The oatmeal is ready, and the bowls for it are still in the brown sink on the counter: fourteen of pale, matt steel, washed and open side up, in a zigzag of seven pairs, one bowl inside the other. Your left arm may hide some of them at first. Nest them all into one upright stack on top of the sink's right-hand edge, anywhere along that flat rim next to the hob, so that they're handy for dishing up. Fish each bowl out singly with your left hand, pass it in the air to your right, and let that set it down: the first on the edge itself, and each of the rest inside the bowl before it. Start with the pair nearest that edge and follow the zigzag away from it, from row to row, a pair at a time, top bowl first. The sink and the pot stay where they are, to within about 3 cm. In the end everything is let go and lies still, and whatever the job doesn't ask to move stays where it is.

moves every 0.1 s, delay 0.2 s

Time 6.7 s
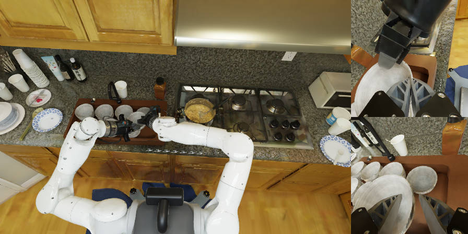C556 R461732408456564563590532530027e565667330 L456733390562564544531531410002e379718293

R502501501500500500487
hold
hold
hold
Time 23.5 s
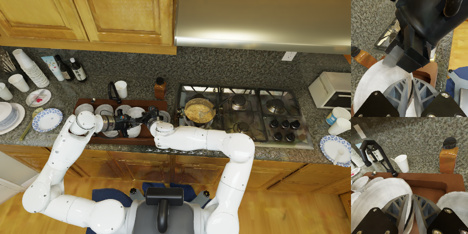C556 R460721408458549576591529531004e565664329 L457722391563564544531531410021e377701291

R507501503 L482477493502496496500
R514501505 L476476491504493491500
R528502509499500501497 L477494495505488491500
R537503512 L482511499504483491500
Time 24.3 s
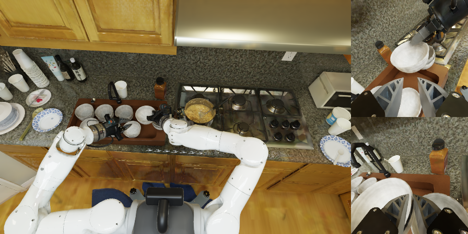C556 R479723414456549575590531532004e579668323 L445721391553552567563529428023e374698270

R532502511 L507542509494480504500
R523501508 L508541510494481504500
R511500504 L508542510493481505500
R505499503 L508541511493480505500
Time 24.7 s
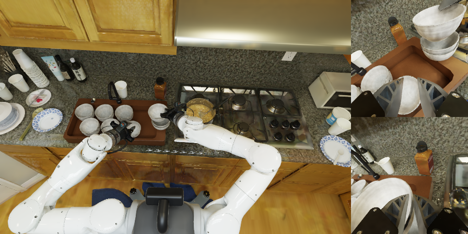C556 R493724418456550575590532531004e588670318 L446737396527560576582527450023e375701279

R501498501 L507541512494480505500e520527564
R501499501 L506542512493480506500e526526565
L505533508494484504500e524516550
L504522505496490503500
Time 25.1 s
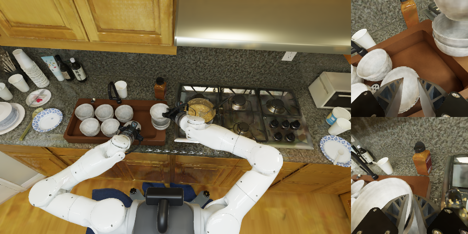C556 R494724418457550575590532531004e589671318 L448751401502566575591530472023e380708298

L500509504499496502500
L500503502
L498500501
hold
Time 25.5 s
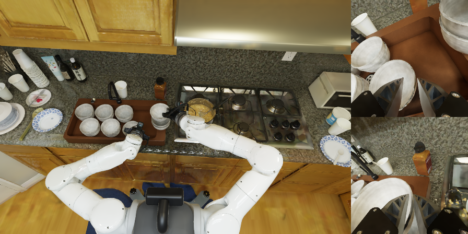C556 R494724418457550575590532530004e589671318 L449756402494568573592531478023e386711309

hold
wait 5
R500506500 L500504501
R500513500 L500508502
R499522498 L501514503
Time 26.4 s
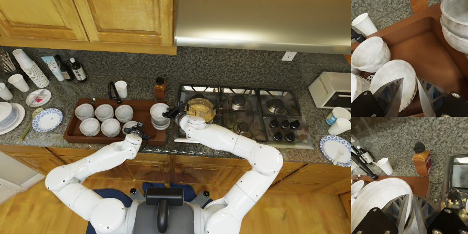C556 R494724419457549575590532530004e589671318 L449757403494568573592532478023e386712309

R497527497500499499497 L502516504
R497526497 L502517503e501496503
R497524497 L502516503e501495503
R498517497 L500510503
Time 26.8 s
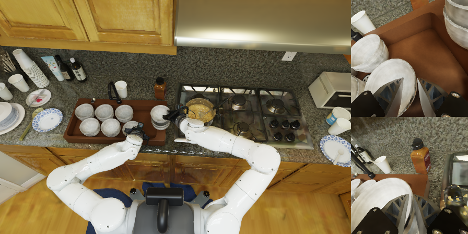C556 R494733419457549576590532531004e589673320 L449762404494568573593531478023e386713309

R498512497 L501507501
R498505498500500500523 L502503500500500499476
R498503498500500500523 L502502500500500499476
R498503498500500499516 L501500500500499500488
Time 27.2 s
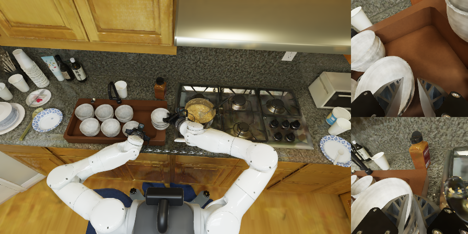C556 R494737419457549576590532531010e588675321 L449765405494569573592531478012e386712309

R499503498
R498503497
R499502498
hold
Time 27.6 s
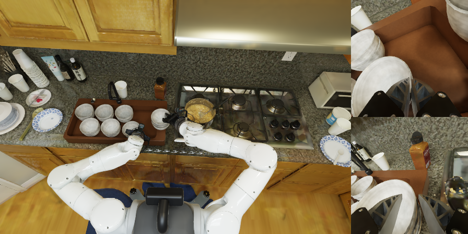C556 R493737419457549576590531531026e588675321 L449765405493568573593531479002e386712310

R501497498 L501491500
R502494496 L501482500
R504486494 L501463501503503499498
R505481492 L503452499504506499498e490479488
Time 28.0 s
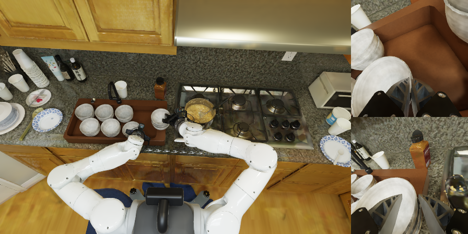C556 R494737418457550576590531531026e589674320 L449763405493570572593531479002e385710309

R500473491 L504454496508512497498e482481470
R494470490501500499500 L507461493511518495498
R484467491502499497500 L504471488509519496498
R477467492502499496500 L504474488509519496498
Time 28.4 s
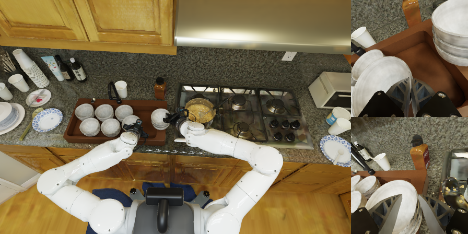C556 R494728414458550576591530530026e589671318 L452746403511562578589528465002e380704299

R471469492501499496500 L504475487507519497498
R469471492501499497500 L503475487504520499498
R466476490 L501471490502521501498
R464479490 L498470493501520502498
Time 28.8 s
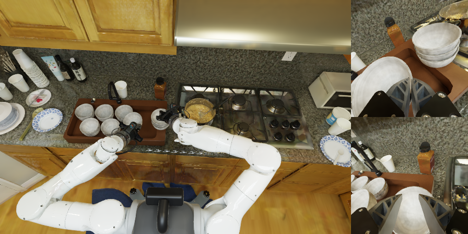C556 R484718410461552576592525531026e583664319 L456736397538554575576528441002e375701282

R465482490 L498469494500519503498
R466483490 L498470495499520504498
R471486492 L499470497499519504498
R475488493 L498472498499516504498
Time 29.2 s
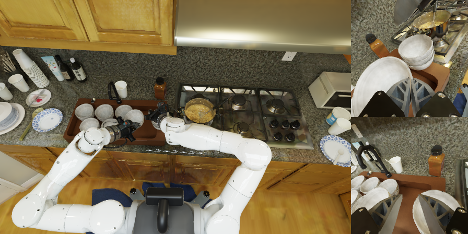C556 R472712407461552576592524531026e574660321 L457728393555557561555530422002e375700280

R483491496 L499478500499511503498
R488492497 L499484501500507502498
R495494499 L499491502501503501498
R497496500 L499495502
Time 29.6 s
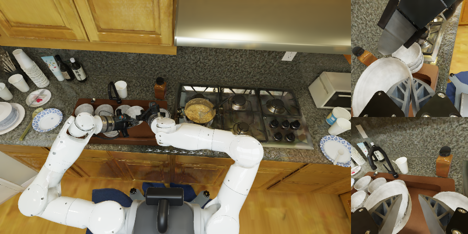C556 R463709404460552576592524532026e567658323 L457719391564563545534530411002e376699289

R499497500 L500498501
R500498500 L500498501
R500498500 L500498501
R500497500 L500498501
R500498500
hold
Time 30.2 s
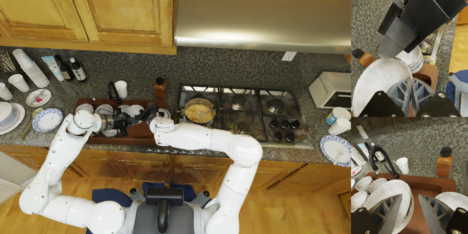C556 R463708404460552576592524532026e566657323 L456718391564562546534531411002e376699290

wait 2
R495501502501500497500
R491502505502500495500
R490510507502500495500
R495517510501501496500
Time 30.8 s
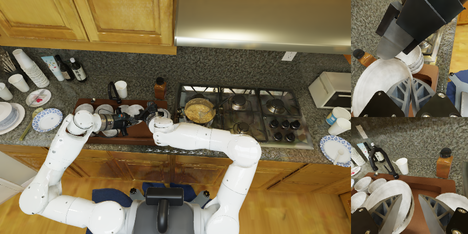C556 R461708405462552576592521532026e564657324 L456718391564562546534531411002e376699290

R498518508e495511510
R500513506e500511508
R499507502499499501474
R500502501500499501474
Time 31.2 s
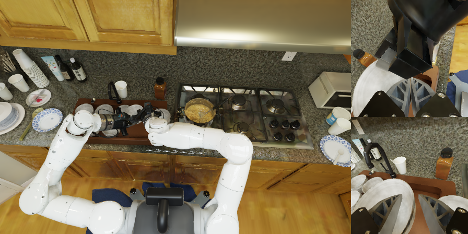C556 R460714408464553577593517531026e560659326 L456718391564562546534531411002e376699290

R500500500500500500488
hold
hold
hold
